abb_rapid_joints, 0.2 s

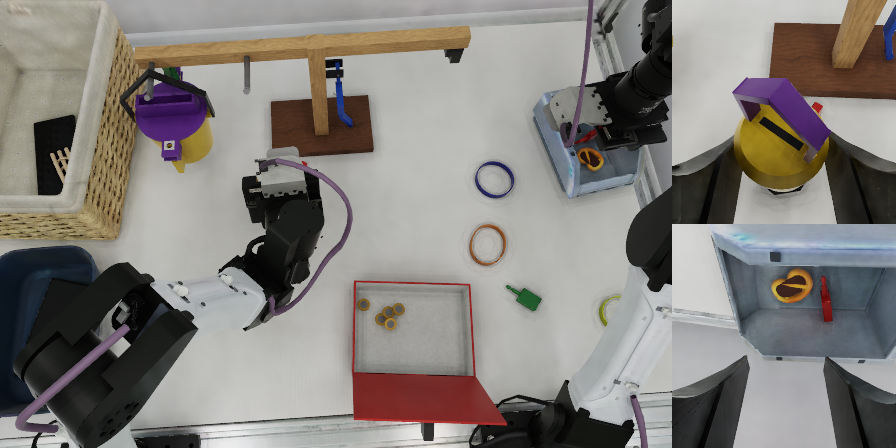R joints -17 133 128 -85 -1 -116, 439 -468 121, 0 0 -100, 98 19 0, 57. L joints -45 115 50 44 -46 -16, 406 66 70, 96 6 -27, 6 -100 0, 58. Camera 68 -4 811, 33 -1 -94, -7 -100 -1
T_ROB_R: MoveAbsJ [-17.3,133.4,128.1,-84.7,-1.0,-116.3], vmax, fine, tool0;
T_ROB_R: g_MoveTo 57.1;
T_ROB_L: MoveAbsJ [-45.0,115.3,49.7,44.3,-45.7,-16.5], vmax, fine, tool0;
T_ROB_L: g_MoveTo 57.8;

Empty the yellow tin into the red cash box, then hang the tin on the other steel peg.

T_ROB_R: g_MoveTo 57.4;
T_ROB_L: MoveAbsJ [-45.2,112.7,50.2,41.2,-45.9,-16.5], vmax, fine, tool0;
T_ROB_L: g_MoveTo 16.3;
